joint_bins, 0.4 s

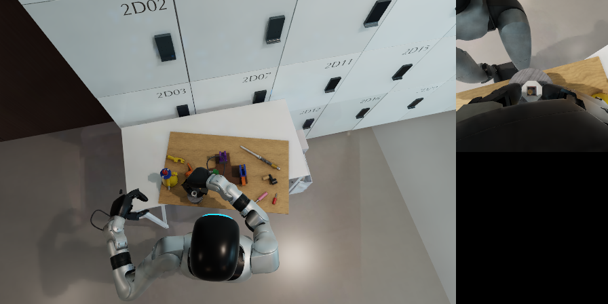R joints -41 -1 45 16 -42 -4 38, 224 118 87, -49 18 -86, 26 96 5, 21, tips -26 71 135, -26 98 126, -55 42 57. L joints 43 41 40 -18 -5 0 -32, 152 287 134, 21 -80 -56, 97 23 3, 29, tips 27 63 128, 32 102 127, 56 43 50. Camera -14 -21 1181, 36 2 -93, 8 -100 1

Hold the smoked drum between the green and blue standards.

128 123 102 107 155 139 150 0 128 128 128 128 128 128 128 128 128 128 128 128 128 128 128 128 92 128 128 128 128 128 128 128 128 128
